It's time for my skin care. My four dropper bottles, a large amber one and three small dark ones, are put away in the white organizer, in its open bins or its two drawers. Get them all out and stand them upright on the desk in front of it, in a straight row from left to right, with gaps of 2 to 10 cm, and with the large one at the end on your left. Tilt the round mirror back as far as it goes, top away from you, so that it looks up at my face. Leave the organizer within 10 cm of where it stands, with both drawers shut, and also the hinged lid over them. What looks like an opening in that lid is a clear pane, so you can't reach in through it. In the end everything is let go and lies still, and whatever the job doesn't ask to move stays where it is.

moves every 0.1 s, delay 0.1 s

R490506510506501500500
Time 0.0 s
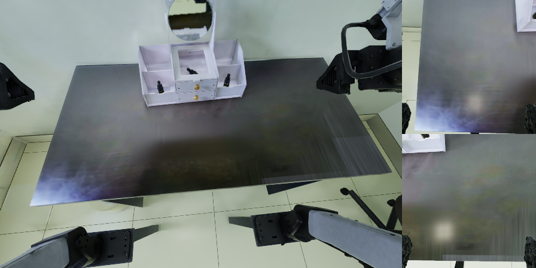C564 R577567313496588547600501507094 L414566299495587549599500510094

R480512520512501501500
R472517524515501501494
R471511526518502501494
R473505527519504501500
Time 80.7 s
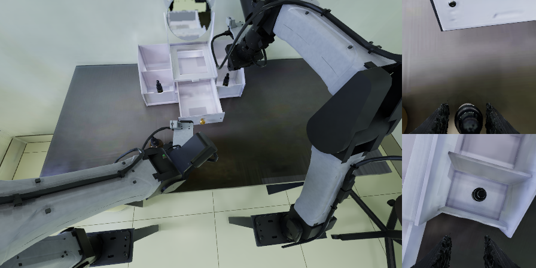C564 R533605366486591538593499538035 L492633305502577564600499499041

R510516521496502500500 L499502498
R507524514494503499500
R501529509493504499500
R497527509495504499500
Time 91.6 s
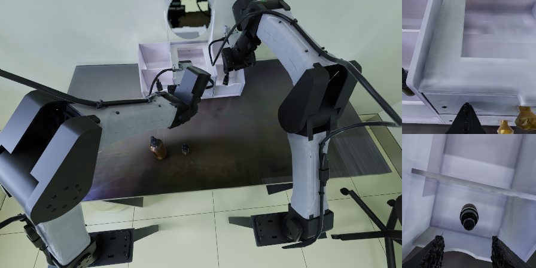C564 R534618376489594532595500532041 L489619358487552585599501515000

L499498501
R499514503 L500496490
R498529506 L501493479
R498540506 L502492471499499500500
R499546505 L500487459494501501500
R499545506 L499478450491502501500
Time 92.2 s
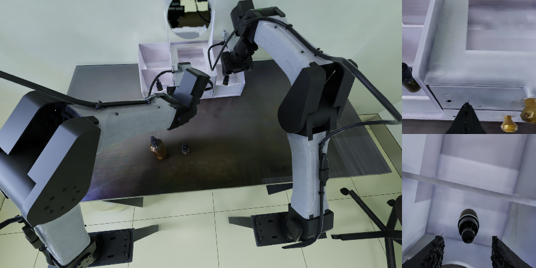C564 R534624377489594532595500532041 L488619356486553584599502515000

R498532506 L499481454491502501500
R499519504 L490479462486503501506
R499509502 L481483469481504502506
R500506499 L476480472478505502506
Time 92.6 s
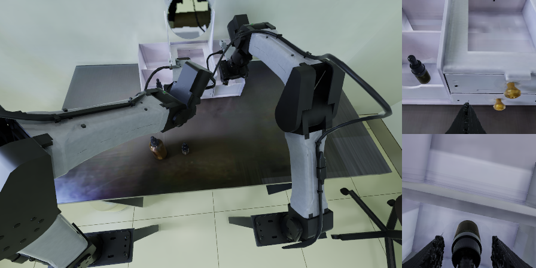C564 R533632379489594533595500532041 L488611348489559580599503511001

R500507497 L470470480479505500516
R501508496 L465467485479505499516
R501508495 L466474485479506500509
R501508495 L467486490477508501517
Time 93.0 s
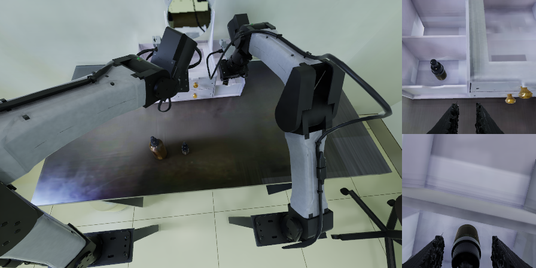C564 R533632380489594534595500532041 L480600350492568573599501510017

R501508495 L469495494476509501517
R502508495 L475503496477509501509
R502508495 L481526500475508502511
R501508495 L487545500473509502511
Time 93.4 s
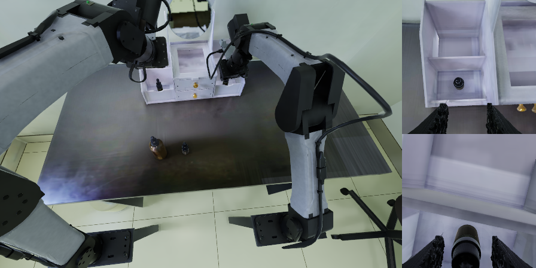C564 R533632380489594534595500532041 L468590357496576565600499508036

R501508495 L491549502475508502506
R501508495 L494549500477507501500
R501508495 L497543496480507501500
R501508495 L501537494482506500500
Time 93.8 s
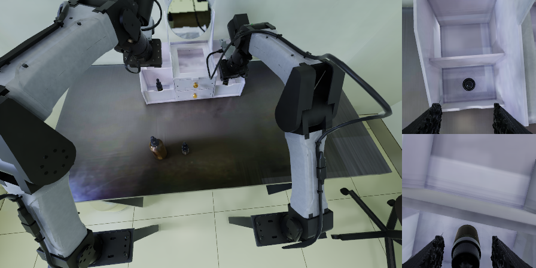C564 R533632380489594534595500532041 L463601364498585552600500504044

R501507495 L503533491483506500500
R501504497 L503525487486504500500
L503524484487504501500
L503523483488503501500
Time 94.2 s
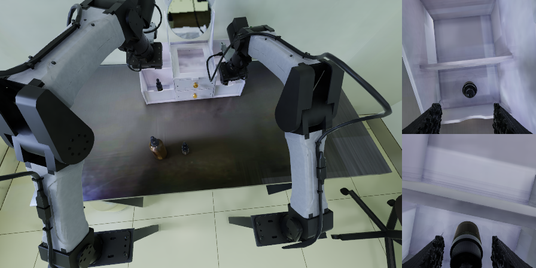C564 R534634379490594532595500532041 L463608368500589545600500501044

L503523486489503501500
L503524486489503501500
L502523485489502501500
L502522485489502500500
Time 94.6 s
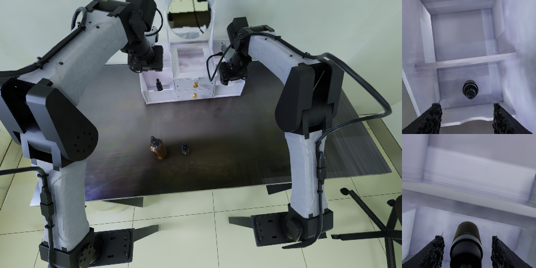C564 R534634379490594532595500532041 L463611368500590543600501500044

L502521486489502500500
L503519486490502500500
L503518484490502501500
L503515482491502501500
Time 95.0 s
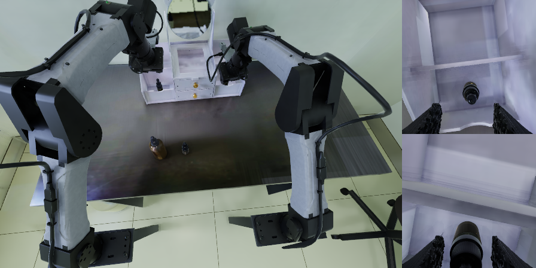C564 R534634379490594532595500532041 L463614369500591541600500500044

L503513483491502501500
L503513483491502501500
L503513483491502501500
L503513483491502501500
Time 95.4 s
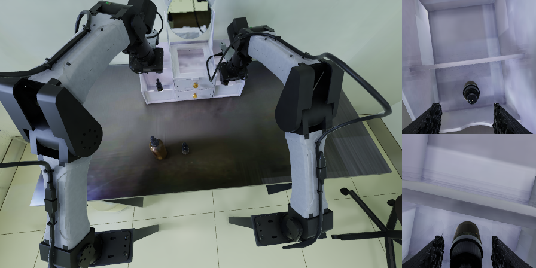C564 R534634379490594532595500532041 L463614369500591540600500499044

L503514483491502501500
L503514483491502500500
L503514483491502500500
L503514483492501501500
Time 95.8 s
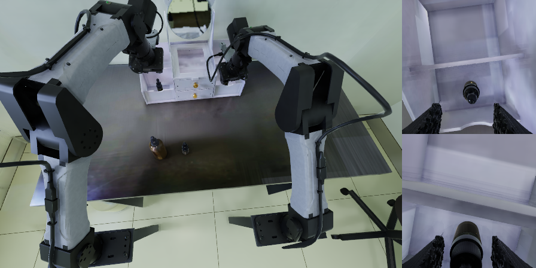C564 R534634379490594532595500532041 L463614369500592540600500499044

L503514483492501501500
L503514483492501501500
L503514483491501501500
L503514483491501500500
L504514483492501500500
L504514483492501500500
L503514483492501501500
L503514483492501501500
L503514483492501501500
L503514483492501501500
L503514483491501500500
L503513484492501500500
L503512484492501501500
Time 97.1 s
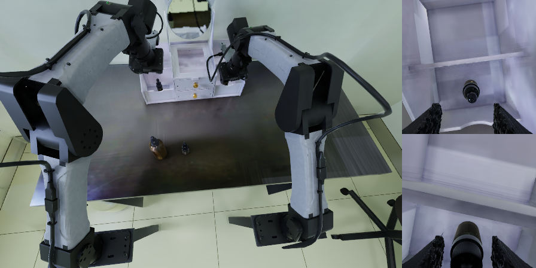C564 R534634379489594531595500532041 L463614369500592540600500499044

L503512485493501501500
L503512485493501501500
L503511486493501501500
L503511486493501501500
R500499500500500500494 L503511486493501501500
R500499500500500500494 L503511486493501500500
R500499500500500500488 L503511486493501500500
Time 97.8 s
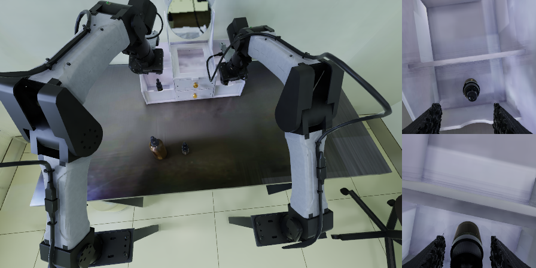C564 R534634379489594531595500532038 L463615368500592539600500499044

R500499500500500500488 L503511487494501500500
R500499500500500500488 L503510488494501501500
R500499500500500500488 L503510489495501501500
R500499500500500500488 L503508490495501501500
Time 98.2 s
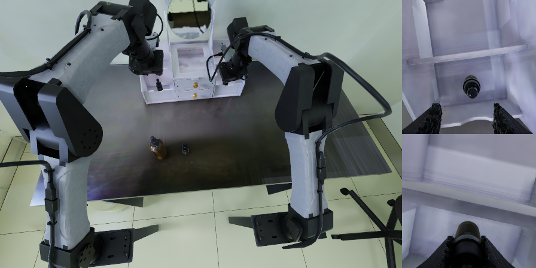C564 R534634379489594531595500532024 L462615367500593537600500499044

R500499500500500500494 L503508490495501500500
R500499500500500500494 L503508490495501500500
R500489499500500499494 L503508491495501500500
R501480498499500499504 L503508491496501501500
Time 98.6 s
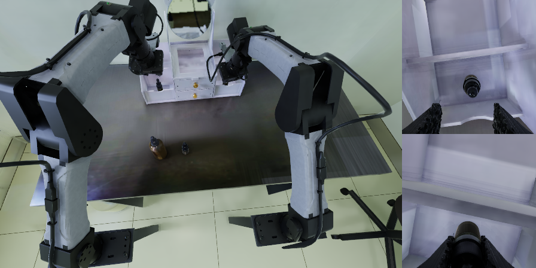C564 R534634379489594531595500532023 L462615367500593537600500499044

R501467497 L503508491496501501500
R502458498 L503508491496501500500
R502457496499500499500 L503508491496501500500
R503459494498500499500 L503508491496501500500
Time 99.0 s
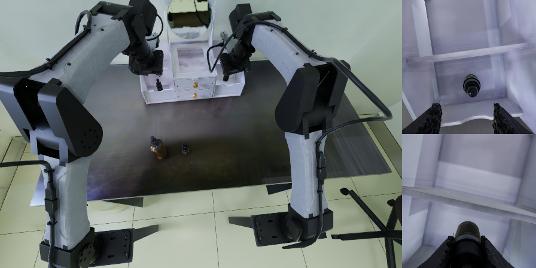C564 R533623380488593535595500532023 L462615367500593537600500499044

R506468486496500498500 L503507491496501500500
R510483476493501497500 L503507492496501500500
R514500462490501496500 L503507492496501500500
R515495456492501497500 L503506492496501500500
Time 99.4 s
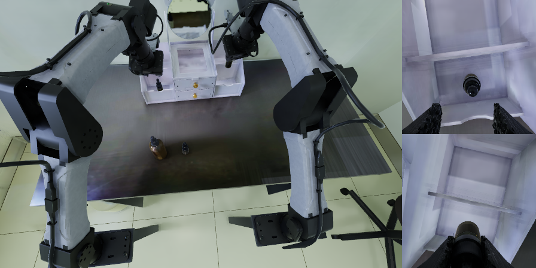C564 R533610378488592536595500532023 L462616367500593537600500499044

R513482455 L503507492496501501500
R509472465508502501500 L503506492496501501500
R505477479509502502500 L503506492496501501500
R503489481508502502500 L503507492496501500500
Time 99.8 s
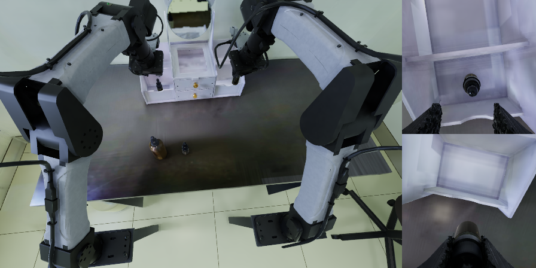C564 R538610360491596527595501531023 L462616367500593536600500499044

R501499479507502501500 L503506492496501500500
R501506472504501500500 L504506492496501500500
R498503471506501500500 L503506492497501500500
R497501473508501501500 L503506492497501500500
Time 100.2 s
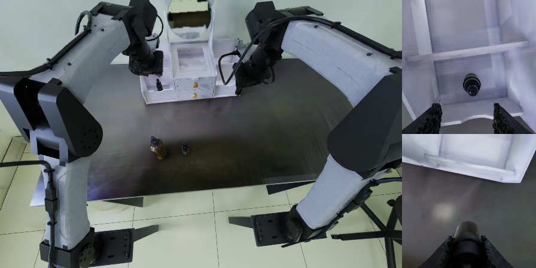C564 R540612350490596527595501530023 L462616367500593536600500498044

R498504470507502501500 L503507492496501501500
R497506470506502500500 L503505493497501500500
R496508471506503500500 L504504494
R496510470506503500500 L504504493
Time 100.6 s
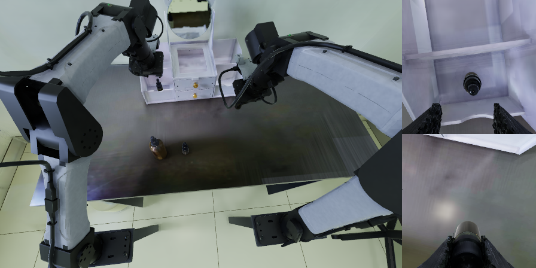C564 R539617335489595528595502530023 L462616366500593536600500498044

R499505483506503499500 L504504493
R499504483506503499500 L504504493
R497506481506503499500 L503504494
R497511470504502499500 L503504494
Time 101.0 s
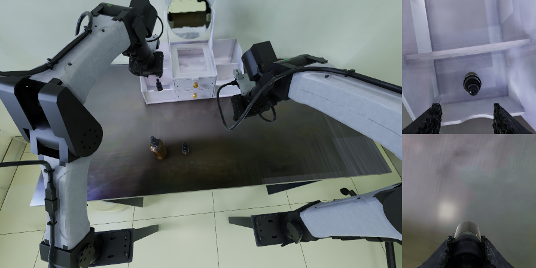C564 R538620327489595529595502530024 L462616366500593536600500498044

R495513467504502499500 L503504494
R495512472505502499500 L503504494
R496512477505503499500 L503504494
R498506488505503499500 L502504494
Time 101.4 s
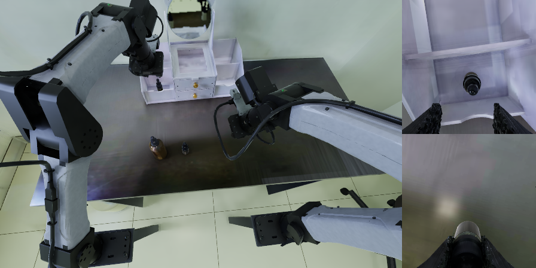C564 R536626314488595528595502531024 L462616366500593536600500498044

R500507494505504499500 L502504494
R500507497505503499500 L501504494
R500510496504503499500 L501504494
R500508496504502498500 L501504494
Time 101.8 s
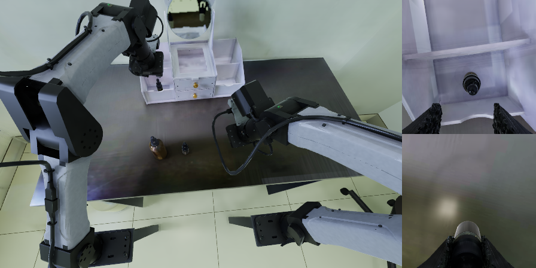C564 R535629309488595528595502530024 L463616366501593536600500498044

R500504500505502499500 L501504494
R501503503505502499500 L501504494
R502503505505502499500 L500504494
R502505505504502498500 L500503495
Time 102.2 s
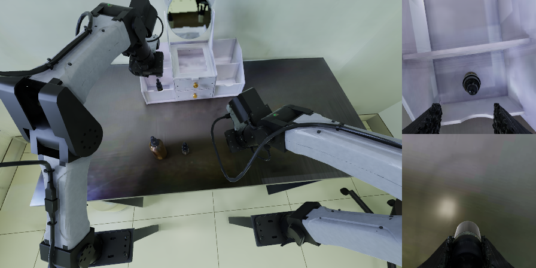C564 R534632307488595529595503530024 L463617366501594535600500498044

R503507505504501498500 L500502496
R503508504503501498500 L500500497
R503508504503501497500 L500500498
R503505504502501497500
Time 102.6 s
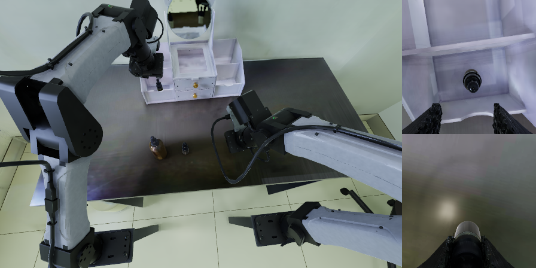C564 R534633308488594530595503530024 L462617365500594534600500498044

R503504504502501497500 L500500498
R504505502501501497500 L500500498
R504505502501501497500 L501500498
R504505502501501497500
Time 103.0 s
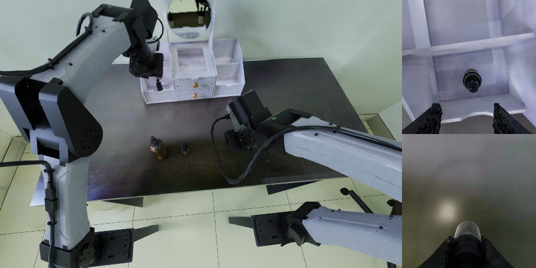C564 R534633308487594531595503530024 L462617365500594534600500498044

R504505502501501497500
R504505502501501497500
R504505502501501497500
R503504501501501497500
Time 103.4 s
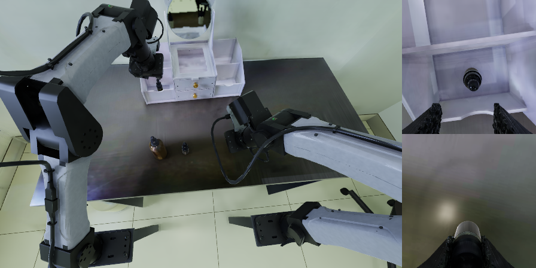C564 R534634308488594532596502529024 L462617365500594533600500498044

R502503500
R501502500
R501502500
R500502500
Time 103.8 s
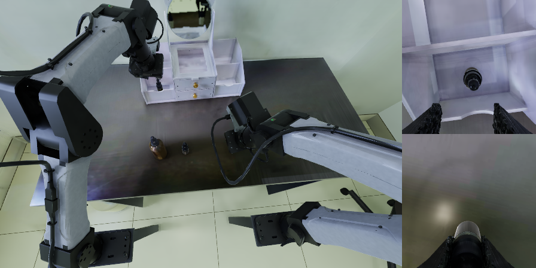C564 R534634309490594533596501529024 L462617365500594533600500498044

R500502499
R500502499
R500502499
R501502499
R501502499
R501502499
R500502500
R500502500
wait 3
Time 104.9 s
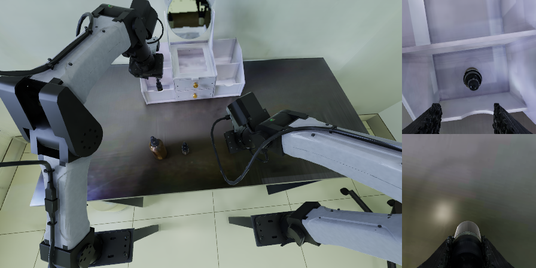C564 R535635309490594533596500529024 L462617365500594533600500498044

hold
R500502500 L502514505
R500503500 L503527511
R500504500 L505538514
R500505499 L504548515
R500506500 L503552514
R500505500 L503536513
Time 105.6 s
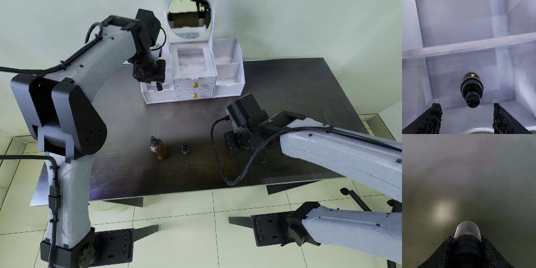C564 R535636309491594533596500529024 L463627366500595531600501498044

R500503500 L503519514504500499500
R500502500500500500521 L503507513505500499500
R501502499499500500521 L502504510504500499500
R501502498499500500514 L501505508503500500500
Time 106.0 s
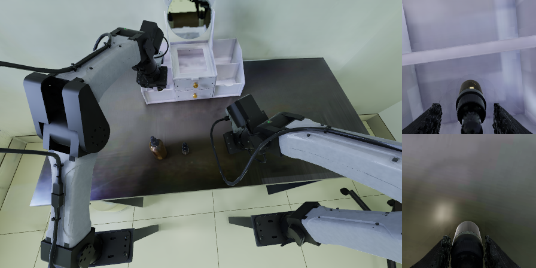C564 R534636309490594533596500529043 L463632367500595531600501498044

R501501498 L501505507
R501501498 L501505507503500500500
R501501498 L501505507
R501501498 L502505507
R501501498 L501506506
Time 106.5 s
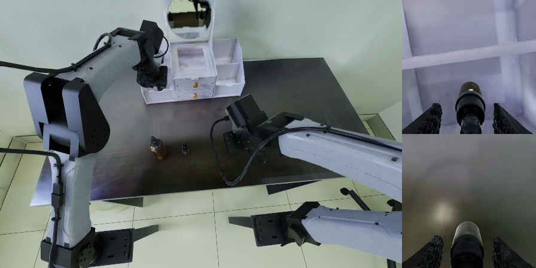C564 R534636309490594533596500529043 L463632368500595531600501498044

R504487494498500499500 L501506506
R506473489496500498500 L501506506
R506467488496500498500 L501506506
R504452492 L501506505
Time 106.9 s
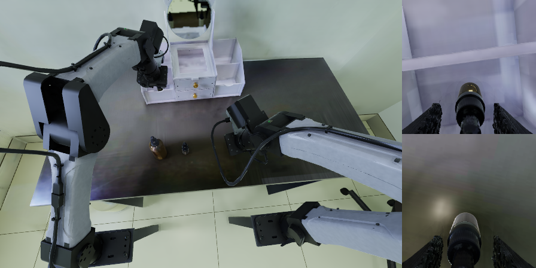C564 R536634307493595529596499529043 L463632368500595532600501498044

R503447493500499501500 L501506506
R504449492 L501506505
R510452500500498500500 L501506505
R516455507500497500500 L501506505
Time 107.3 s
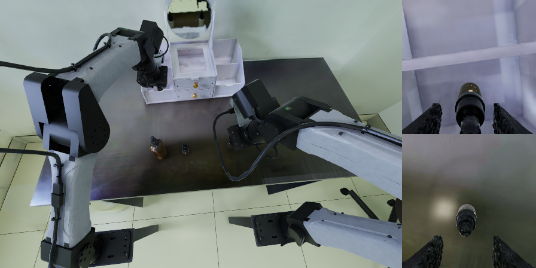C564 R535622307491595531596500529043 L463632368500595532600501498044

R517460511500497500500 L501505506
R520468518500497501500 L501505506
R520476523500496501500 L501505505
R522482527499496501500 L501505505
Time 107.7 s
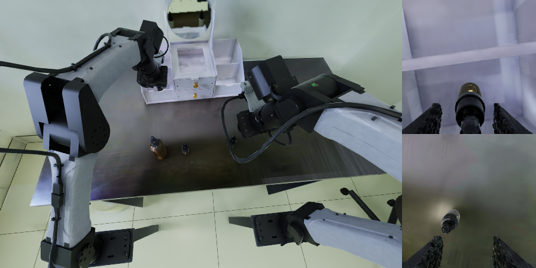C564 R541612313492594533596498527043 L463632368500595532600501498044

R521485530499495501500 L501506505
R518484529499495501500 L501505506
R514483525499495502500 L501505505
R510484520500495502500 L501505505
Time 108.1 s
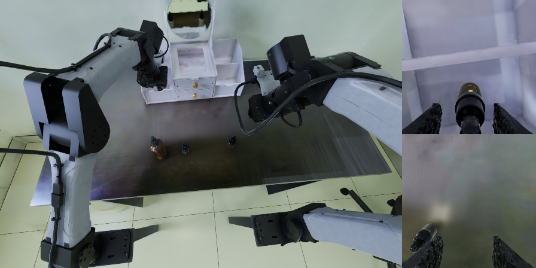C564 R549609323494594533597498525043 L463632368500595532600501498044

R508487515499495502500 L501505506
R507489512499495502500 L501505505
R506490511499495502500 L501506505
R504491509499496502500 L501505506
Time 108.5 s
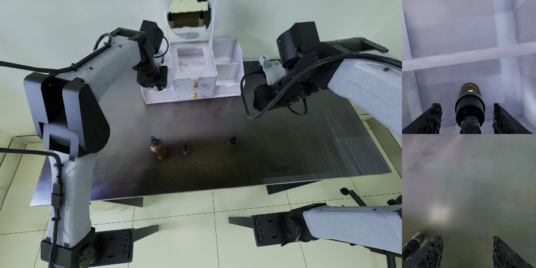C564 R553607329493594533597498526043 L463632368500595532600501498044

R503491507499496502500 L501505506
R502491507499496502500 L501505505
R503491507500497502500 L501505505
R503491508500497502500 L501505505
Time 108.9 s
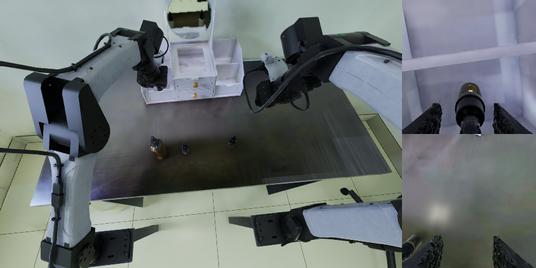C564 R555607331493594533596498527043 L463632368500595532600501498044

R502491506500497503500 L501505505
R500491504500497503500 L501505506
R499492502500497503500 L501505505
R498492501500497502500 L501504504
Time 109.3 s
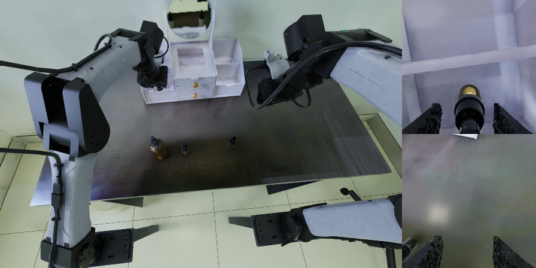C564 R556607333493594533596498527043 L463632368500595532600500498044

R498492501500497502500 L501504502
R498492501500498502500 L501505502
R498492501500498502500 L500505501
R498492501500498502500 L500504501
R498492501500498502500 L500505501
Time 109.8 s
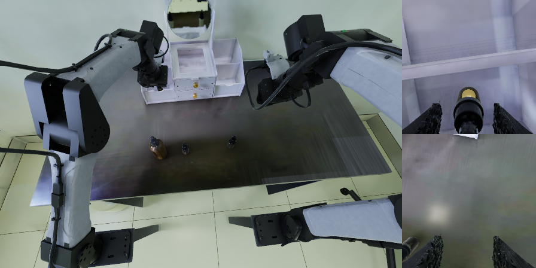C564 R556607333493594533596498527043 L464633369500594533600500498044

R498492501500498502500 L501504502
R498493501500498502500 L501503502
R499497500 L501503502
L500503502
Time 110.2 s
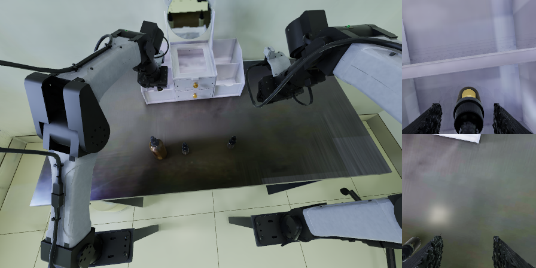C564 R556605333491594534596499528043 L464633369500594533600500498044

L500503502
L501503502
L501503502
L500503502
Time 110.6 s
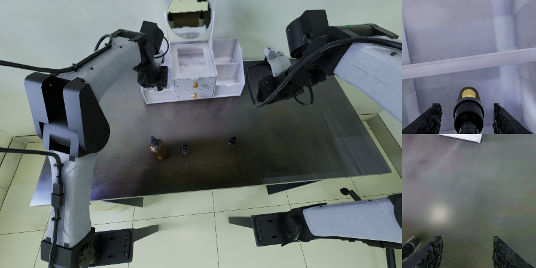C564 R555605333491594533596499528043 L464633369500594533600500498044

L500503502
L501503502
L501503502
L500503502
L500503502
L501503502
L501503502
L501503502
L500503502
L500503502500500500494
L501503502500500500494
L501503502500500500488
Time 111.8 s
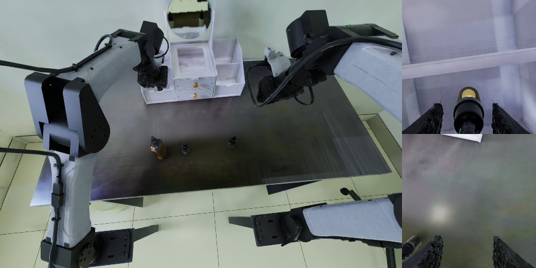C564 R555605333491594533596499529043 L464633369500594533600500498040

L500503502500500500488
L500502502501500500488
L501501502501500500488
L501501502501500500488
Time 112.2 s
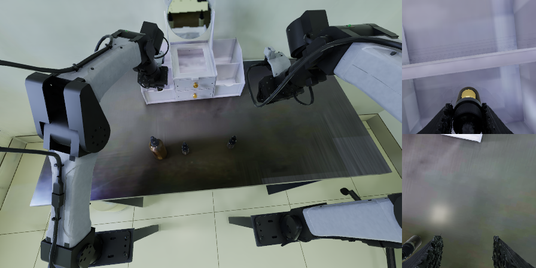C564 R555605333491594533596499529043 L464633369500594533600500498024

L500502501500500500488
L500502501500500500494
L500502501500500500494
L500492500500500500494
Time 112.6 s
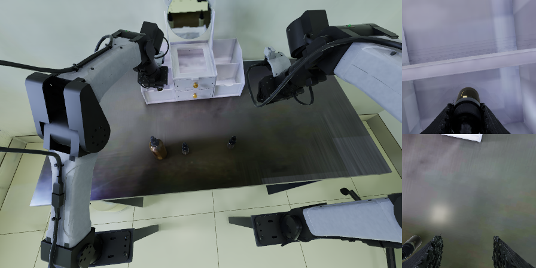C564 R555605333491594533596499529043 L464633369500594533600500498023

L500482499499500500504
L500468498
L499457497
L499452495500500500500
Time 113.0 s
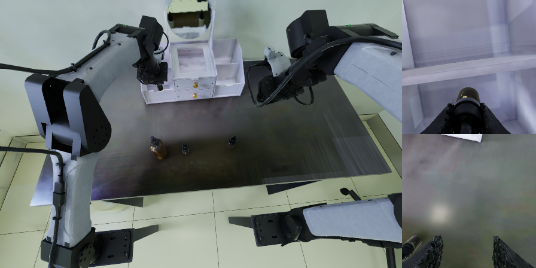C564 R555605333491594533596499529043 L464625371501593536600500498023

L498453493501500500500
L499459480498502501500
L500463470495504502500
L505469458493506502500
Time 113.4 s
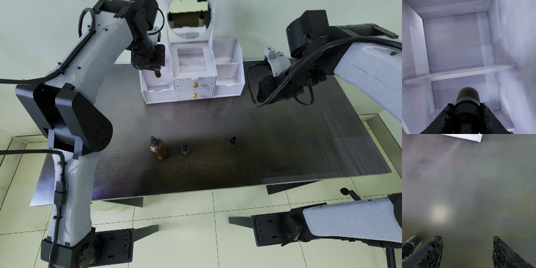C564 R555605333491594533596499529043 L464614371502592539600499498023

L510464452496507501500
L510462457499506500500
L514463459503506499500
L517470464506505498500
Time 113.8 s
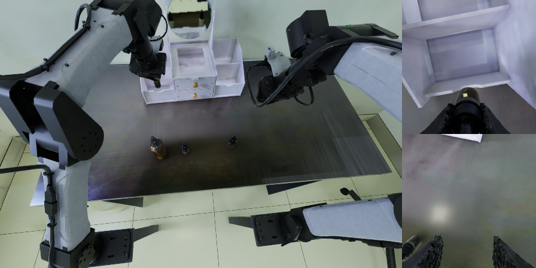C564 R555605333491594533596499529043 L466612358501596529600501493023

L519480461505505499500
L525483466507504498500
L527484471508503497500
L526486472509501496500
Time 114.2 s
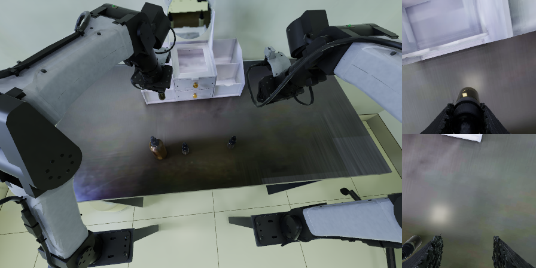C564 R555605333491594533596499529043 L473612344502597526599502485023

L517484483509499497500
L517486484509498497500
L520488484509498497500
L522493477508499498500
